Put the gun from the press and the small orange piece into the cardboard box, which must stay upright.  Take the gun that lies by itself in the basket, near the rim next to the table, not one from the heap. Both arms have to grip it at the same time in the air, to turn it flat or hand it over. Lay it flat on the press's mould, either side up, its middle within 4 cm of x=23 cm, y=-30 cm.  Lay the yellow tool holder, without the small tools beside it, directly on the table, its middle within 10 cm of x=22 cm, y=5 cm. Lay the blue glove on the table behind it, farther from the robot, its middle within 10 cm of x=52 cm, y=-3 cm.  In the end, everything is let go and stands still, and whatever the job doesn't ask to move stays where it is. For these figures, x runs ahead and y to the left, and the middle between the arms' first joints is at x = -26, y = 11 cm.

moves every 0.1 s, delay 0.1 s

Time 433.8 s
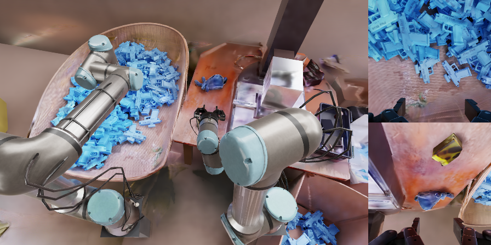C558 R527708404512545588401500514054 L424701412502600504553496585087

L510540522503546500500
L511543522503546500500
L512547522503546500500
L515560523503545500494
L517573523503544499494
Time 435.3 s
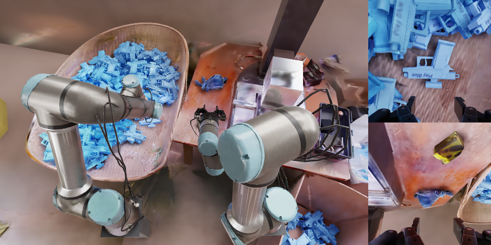C558 R527708404512544589401500513054 L437763428507600505599492513060

L503512500
L501506500
L501504500
L500502499
hold
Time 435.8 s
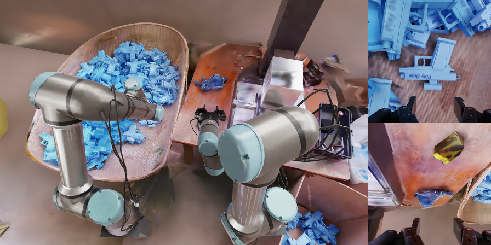C558 R527708404512544589401500513054 L438766428507600505599492513059

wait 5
L500509501500501499500
L500520502500501498500
L501535502500501496500
L501548502499501495500
L502552502499501495500
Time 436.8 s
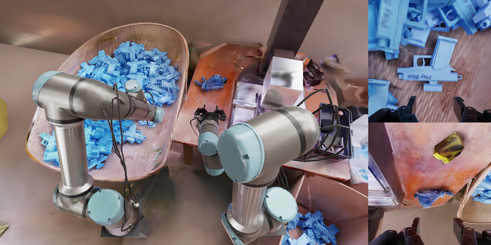C558 R527708404512544589401500513054 L438772428509599505599491512059

L502552502499501496500
L503546503
L503541502
L503535502
L503531502
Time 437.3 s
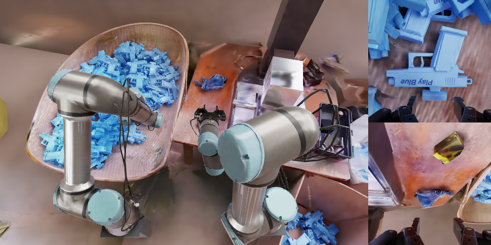C558 R527708404512544589401500513054 L439786428512599504599487511059

L503522501
L502515501
L502508501500500500460
L501505501500500500460
L501503501500500500460
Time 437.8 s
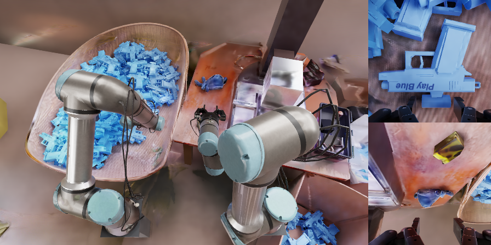C558 R527708404512544589401500513054 L439791429512599504599487511059

hold
L501501500500500500460
L500501500500500500460
L500500500500500500460
L500500500500500500460
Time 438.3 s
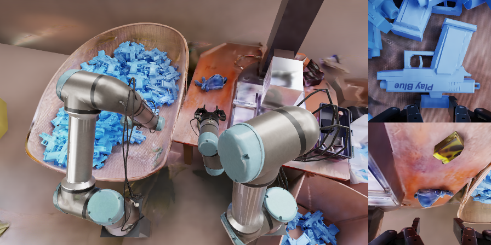C558 R527708404512544589401500513054 L439791429512599504599487511042

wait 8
L503490497
L506481494
L510462490500499500490
L513447487500498500490
L512429489500492500490
L510415491499486500490
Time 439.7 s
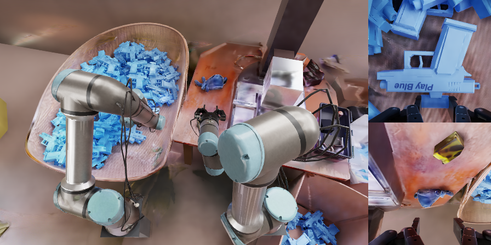C558 R527708404512544589401500513054 L442782426512599504598487512042

L507405495498480501490
L504398498498475501490
L506394500498472502490
L509392502498470502490
L521395502497468502490
